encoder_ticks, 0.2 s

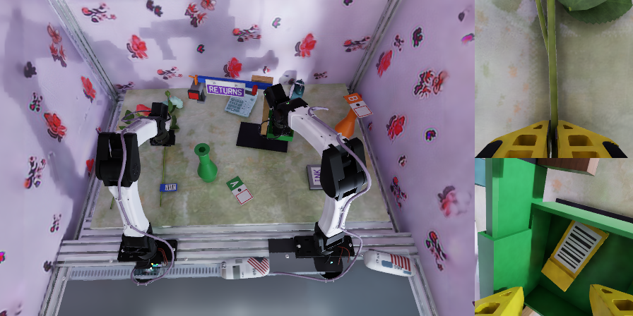R joints 23 104 88 -46 18 106, 432 -185 148, 51 -12 -85, -86 -6 -51, 46. L joints -6 116 78 -32 -8 -2, 449 294 19, 34 11 -93, 1 -99 -12, 4. Camera -188 -22 942, 51 1 -86, -2 -100 -2
2307,3236,3046,1520,2249,3260,46,1984,3368,2932,1689,1961,2020,4

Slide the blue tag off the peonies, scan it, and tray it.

2306,3242,3058,1513,2247,3260,46,1984,3363,2936,1679,1962,2020,0
